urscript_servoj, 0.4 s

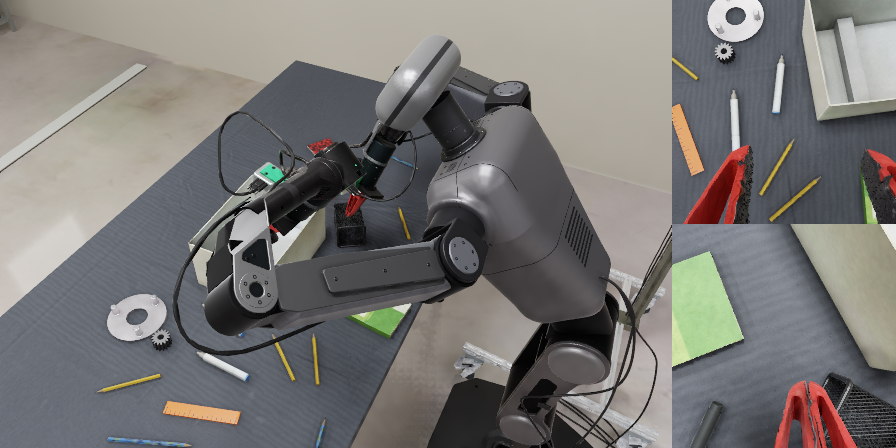R joints 27 137 -28 -39 -78 48, 299 -98 173, 29 40 -87, 87 -49 6, 0. L joints -79 125 -22 2 85 -96, 313 214 391, 59 -10 -80, -17 -99 -1, 45. Camera -111 867 1127, 31 -66 -69, -91 -42 0
servoj([0.4666, 2.3954, -0.4922, -0.6835, -1.3672, 0.8462]) # right
rq_move(255) # right
servoj([-1.3774, 2.1883, -0.3855, 0.0340, 1.4753, -1.6815]) # left
rq_move(126) # left

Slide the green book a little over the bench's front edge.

servoj([0.2956, 2.5846, -0.8069, -0.6027, -1.2958, 0.4002]) # right
rq_move(130) # left
